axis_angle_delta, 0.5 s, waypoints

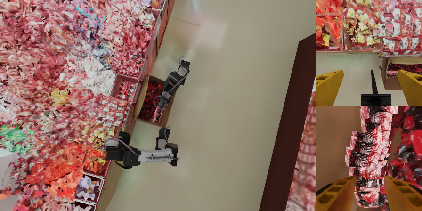R 80 -50 -155, 0 2 -100, 100 -4 0, 48. L 281 341 306, 49 -1 -87, 0 -100 1, 94. Camera 95 114 1182, 2 -7 -100, -96 -29 0

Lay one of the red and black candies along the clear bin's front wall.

right position: -0.2 -0.8 -1.3; rotation: -0.69 0.25 -0.68 2.2; gripper: 4.8
left position: 0.0 0.0 0.0
